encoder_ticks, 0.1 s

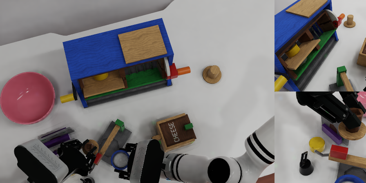R joints 66 103 -5 95 -7 -39 -84, 268 77 72, 33 57 -75, 87 -50 0, 50. L joints -29 -58 -18 -106 38 0 85, 313 143 152, 39 -59 -70, -85 -53 -3, 20. Camera 179 64 947, 28 -9 -96, -30 -95 0
2796,3222,1993,3134,1973,1603,1088,50,1723,1391,1840,839,2476,2045,3013,20

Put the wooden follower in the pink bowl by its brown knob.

2796,3222,1993,3134,1973,1603,1088,38,1816,1382,1778,841,2457,2133,2992,9
